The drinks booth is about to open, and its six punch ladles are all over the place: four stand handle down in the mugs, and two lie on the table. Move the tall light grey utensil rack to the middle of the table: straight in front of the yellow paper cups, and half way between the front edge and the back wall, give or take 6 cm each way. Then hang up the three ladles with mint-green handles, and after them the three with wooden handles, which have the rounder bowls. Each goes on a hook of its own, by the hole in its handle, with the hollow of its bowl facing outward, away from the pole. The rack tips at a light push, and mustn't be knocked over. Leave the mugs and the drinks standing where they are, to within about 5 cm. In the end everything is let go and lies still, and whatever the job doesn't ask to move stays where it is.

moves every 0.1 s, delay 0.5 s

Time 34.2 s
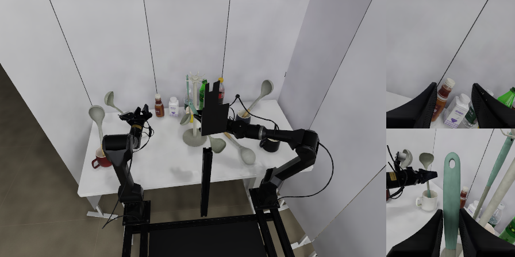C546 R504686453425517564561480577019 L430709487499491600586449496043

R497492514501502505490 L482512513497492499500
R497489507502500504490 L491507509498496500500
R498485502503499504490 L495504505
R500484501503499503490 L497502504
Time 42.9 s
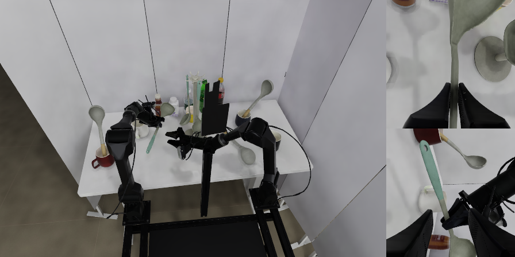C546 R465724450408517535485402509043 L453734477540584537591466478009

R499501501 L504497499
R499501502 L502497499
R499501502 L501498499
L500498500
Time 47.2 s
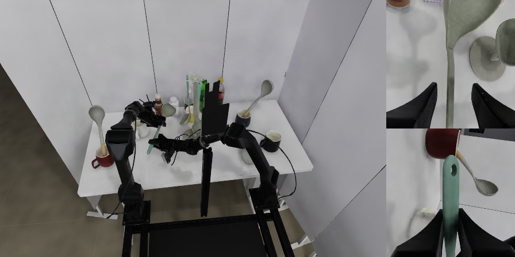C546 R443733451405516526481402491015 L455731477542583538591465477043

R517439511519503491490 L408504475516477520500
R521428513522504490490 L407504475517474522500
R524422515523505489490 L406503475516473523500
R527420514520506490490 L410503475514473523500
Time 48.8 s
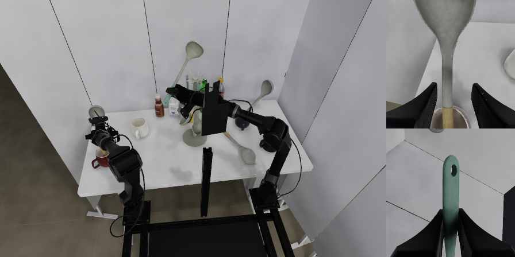C546 R474657464415510552470410468015 L385722451466563570593512535043

R547499524463505522490
R544506524463504522490
R541511523463503522490
R536518521463501521490
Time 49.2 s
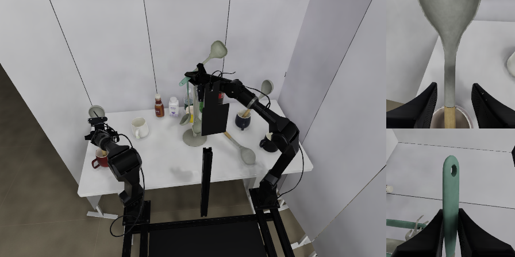C546 R494646473419513557488401505015 L383723451465564569593512535043

R531525520462498520490
R524533518461495520490
R519540517460493519490
R514542513461490519490
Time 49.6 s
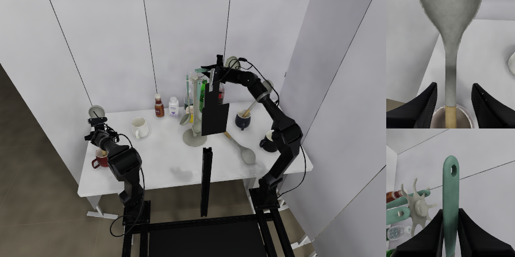C546 R511646483421517559512411543015 L383724451465564568593513536043

R510545510461488519490
R500542506468487515490
R491537503475487512490
R482529501484491507490
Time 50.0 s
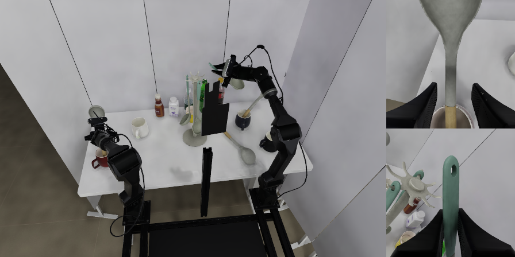C546 R523652490418522552530438573015 L383724451465564568593513536043

R476524501490494504490
R481517500494496502490
R488512500495497502490
R494509500496498501490
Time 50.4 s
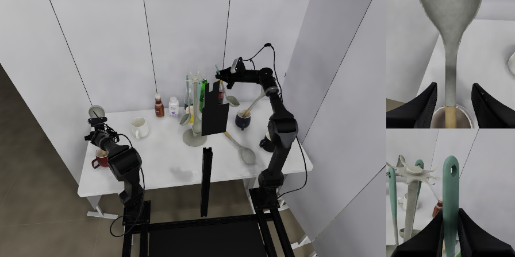C546 R526664494410523537531473591015 L383724451465564568593513536043

R496509500496498501490
R496509500496498501490
R497509500496498501490
R497508500497498500490
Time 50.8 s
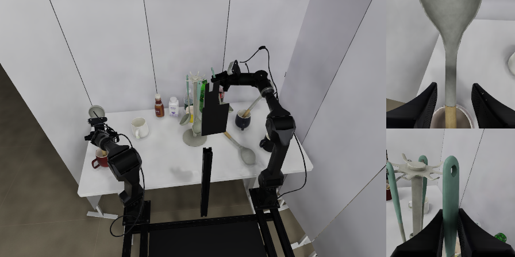C546 R521669494407522531527482595015 L383724451465564568593513536043

R498505499
R498502498
R499501498
R499500498
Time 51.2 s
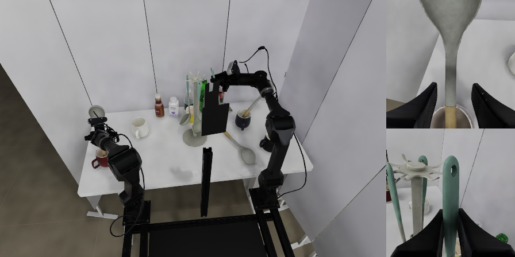C546 R520669495407522530527483595014 L383724451465564568593513536043

R499500498
hold
hold
hold
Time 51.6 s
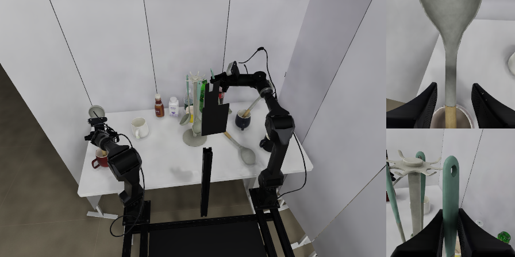C546 R520671495407522530527485595014 L383724451465564568593513536043

hold
R495502499500501501490 L495503507501500501500
R490503499501502501490 L491507513502500502500
R486505500501503501490 L488510518
R486502503503503501490 L488511520502499502500
R492498503503503501490 L491509519
R497496502503502501490 L492506518
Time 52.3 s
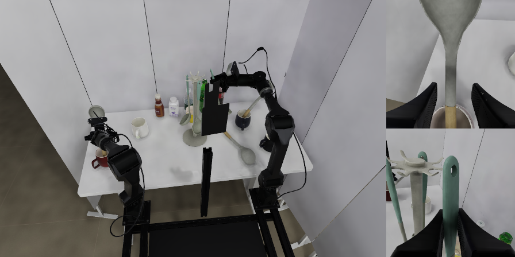C546 R519671495407522529526485595014 L383724451465564568592513536043

R501496502 L495501513502501501460
R502496502 L498497509502501501460
R502496502 L500495506502501501471
R502496502 L500495505501501500483
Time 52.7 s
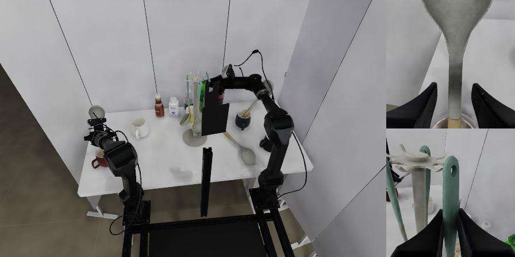C546 R515674494407522528526486596014 L379728455463563568592514537043

R502496502 L500495505501501500483
R501497501 L500495505501501500483
R501498500 L501495504
R501498499 L501496503
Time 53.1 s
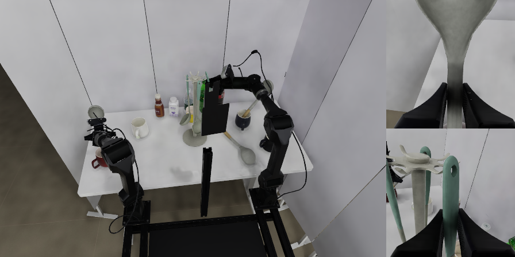C546 R514674494407522529526486595014 L378730457463562569592514537018

R500498499 L501497502
L502499501
hold
hold
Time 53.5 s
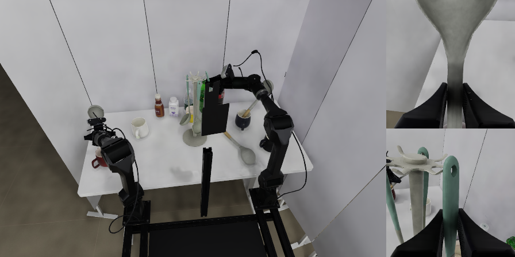C546 R514674495407521530527485595014 L377730458462562569592514537018

hold
R499500500
R497500499
R496500499500501500490
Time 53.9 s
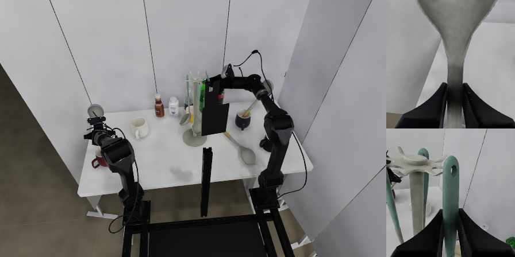C546 R514674494407521530528485595014 L377729459463562569592514537018

R495501498
R495503498500501499490
R495504498
R494505497499501500490
R494506497
R493506497499500502490
R493504497498500505490
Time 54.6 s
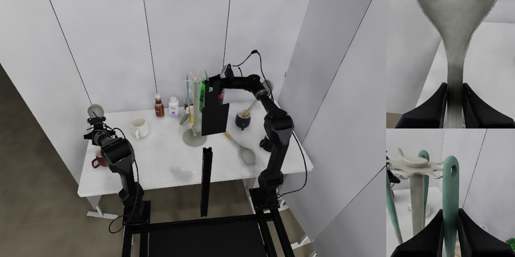C546 R513673494407521531528484595014 L377729459463562569592514537018

R491503496497500508490
R490503496497500510490
R491502496497499509490
R492502497497499508490
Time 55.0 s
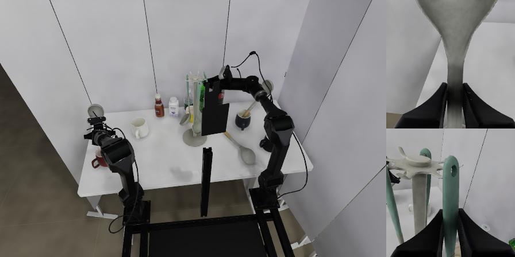C546 R512674493408521532529485594014 L377729459463562569592514537018

R495502498498499505490
R497503499
R498503500
R499503500
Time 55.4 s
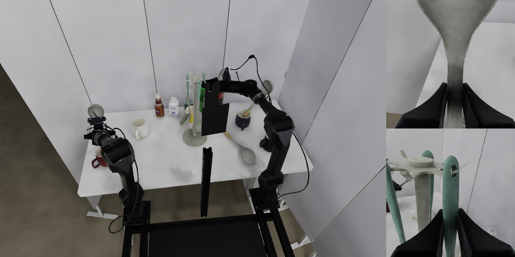C546 R509675492406514532531491595014 L377729459463562569592514537018

R498503500
R498503500
R499503500
R499503500
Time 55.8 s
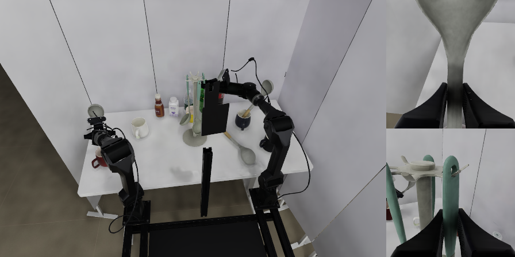C546 R508675492406509532532494595014 L377729459463562569592514537018

R499503500
R499502500
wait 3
R500501501500500500514 L500496501
R500501501500500500514 L500492502
R500501500500500500511 L499483504
L496473506
R513500495 L493458509501499503490
R526500490 L493450511501499503490
R534500478494502500517 L493442512501499502490
R536497467490504501517 L493438512501499502490
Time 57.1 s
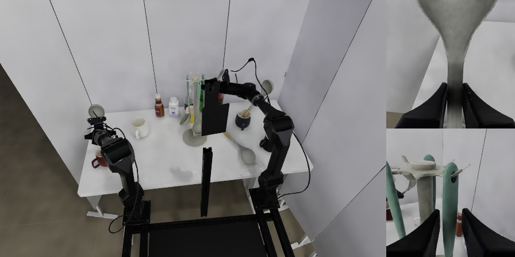C546 R508675492406509532531494595026 L378730459465563569592512536018

R519502455479507504509 L500444513506496497490
R503509449470510506500 L506453514510493493490
R488515449464512509500 L518472515517489484490
R482517452462514510500 L526482515523486479490
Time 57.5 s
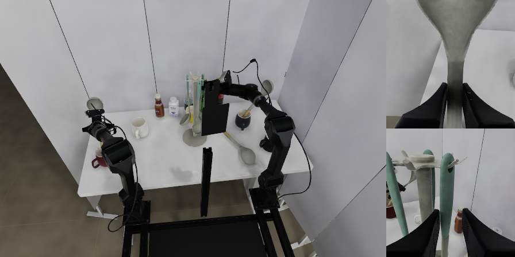C546 R512677491406510532532496595031 L378719462465564569593513535018

R475518460463514512500 L531489515526484475490
R470519465463514513500 L531492515528484472490
R462520478465517514500 L531492515529485471490
R456521489466520514500 L531492514529485470490
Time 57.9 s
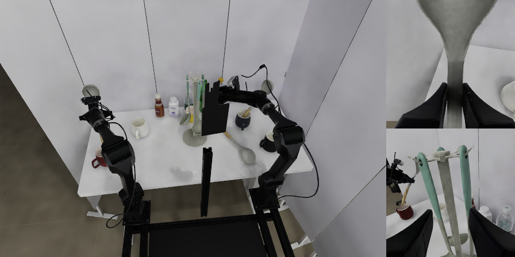C546 R517678476408515536538520590043 L379704467466562571592505540018

R452522503470524514500 L531491512528486469490
R448524513472528514500 L531491511528487469490
R447521520478532516500 L531491510527488468490
R446517524483535519500 L531492508527488468490
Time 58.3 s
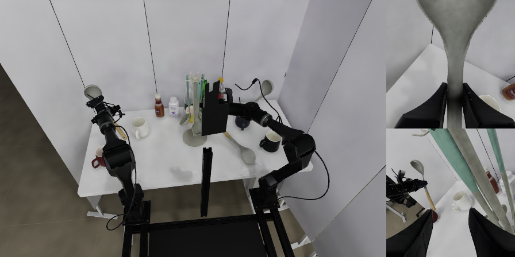C546 R507685460411522540544560566043 L392704472470553579581470551018

R448513526491536521500 L532492506527489467490
R450511526495536523500 L533493505526490467490
R456507525500533525500 L534496503524492468490
R461504523504531526500 L536499501522494469490
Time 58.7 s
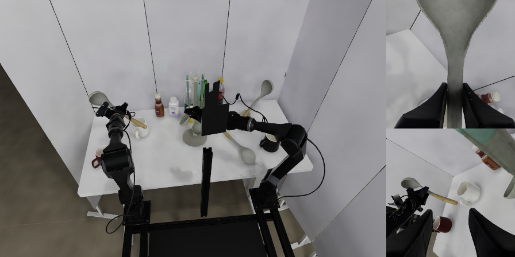C546 R489694458420529552548583528043 L405706477475540588556432547018

R472499521505523522500 L532500498518496476490
R480495520506516516500 L527500497516498481490
R490490514505509509500 L513497498511498490490
R497488508505504505500 L504495500507498496490
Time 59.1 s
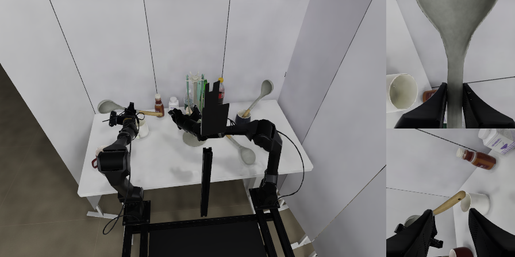C546 R469703464440525576535594497043 L419706480477524594521407529018

R501488505504502503500 L498494501504498501490
R502489503503501502500 L496495501503498502490
R502489503503501501500 L496495501503498502490
R501489503503501501500 L496495501503499502490
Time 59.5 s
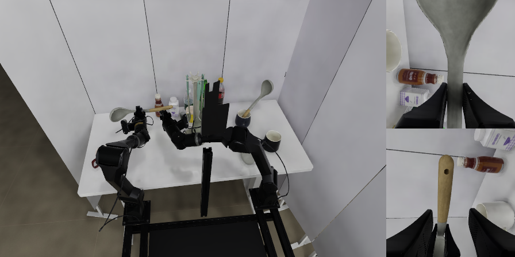C546 R458707471456514589514599492043 L432707480480514597494401513018

R501490503503501501500 L497496501503499502490
R501493502 L498497501
R501497501 L498499500
hold
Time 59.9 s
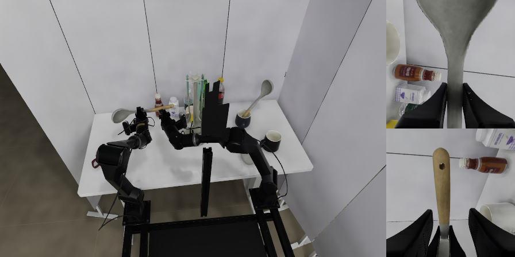C546 R457706472458512590512599492043 L433707480480512597490401510018

hold
hold
hold
hold
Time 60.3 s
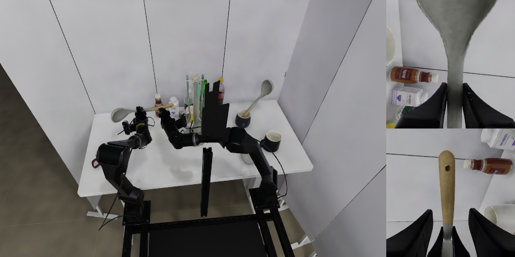C546 R457704472458509590510599495043 L432706480478509597492401507018

hold
hold
R498500508502501501500
R495500516503502501500
